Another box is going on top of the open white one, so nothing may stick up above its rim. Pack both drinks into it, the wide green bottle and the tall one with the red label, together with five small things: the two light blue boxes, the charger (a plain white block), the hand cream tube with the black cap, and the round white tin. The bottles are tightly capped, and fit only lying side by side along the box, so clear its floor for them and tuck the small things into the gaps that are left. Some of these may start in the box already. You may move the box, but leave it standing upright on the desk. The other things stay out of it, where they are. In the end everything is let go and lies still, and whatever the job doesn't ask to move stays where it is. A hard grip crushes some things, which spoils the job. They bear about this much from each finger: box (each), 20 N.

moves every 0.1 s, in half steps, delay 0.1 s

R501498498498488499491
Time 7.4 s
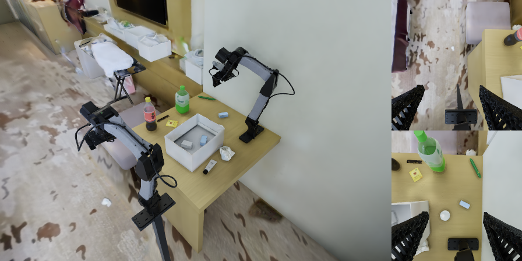C542 R539689566470589534574499567094 L395686431467588536575501566094

R500496496496474498491
R502508487495460497495
R501518478495450497500
R504544464494446499500
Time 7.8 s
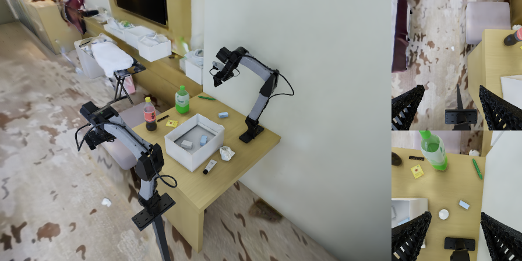C542 R540690566468590529567499574086 L395686431467588536575501566094

R504564453495446502500
R500542462500456509500
R493536468504458515500
R490540471505458518500
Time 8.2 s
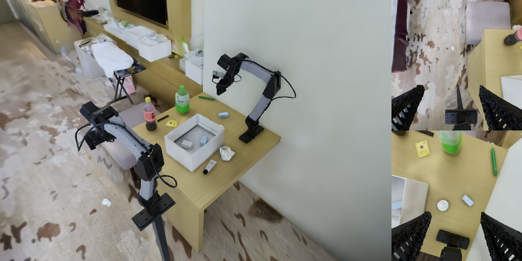C542 R543701560467593517549502587086 L395686431467588536575501566094

R490540473504462515500
R490544471504460515500
R488546470504458520500
R490542473503462517500
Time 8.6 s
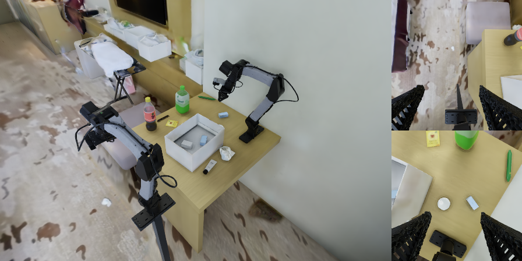C542 R544711555463592509533504594086 L395686431467588536575501566094

R490542471504460520500
R486546469505458522500
R490542471506462520500
R489542468505462522500
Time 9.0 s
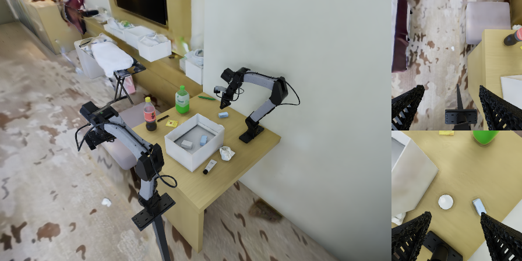C542 R545722550459591501516506598086 L395686431467588536575501566094

R486544469506458525500
R487540472505464522500
R488544470507462523500
R486546469507460528500
